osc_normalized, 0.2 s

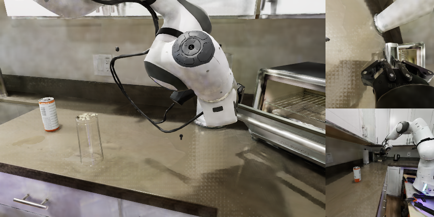R 630 -478 172, 78 -12 -61, 53 -41 75, 19. Camera -1 -548 426, 84 39 -37, 42 -91 0

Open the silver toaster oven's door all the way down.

[-0.033, -0.015, -0.002, 0.002, -0.002, 0.019, 1.00]
